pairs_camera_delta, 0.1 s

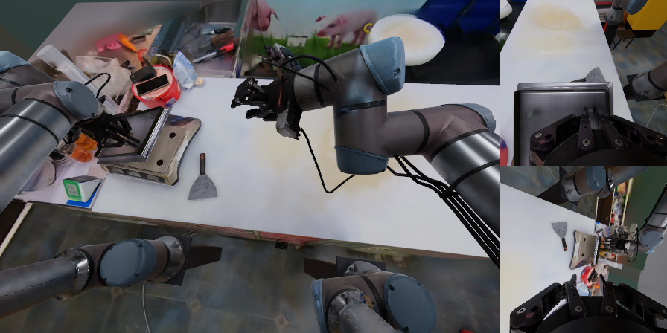R -20 -151 480, -71 -3 70, -66 -32 -68, 50. L -405 -82 642, 44 44 78, -22 90 -38, 13. Camera 752, -7 -40 -91

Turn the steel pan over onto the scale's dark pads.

R: position x=-107 y=-5 z=+21 rotation rx=-2.3 ry=-11.9 rz=+2.6 grip=-1 | L: position x=-18 y=-19 z=-35 rotation rx=-1.9 ry=+9.3 rz=-4.4 grip=-13
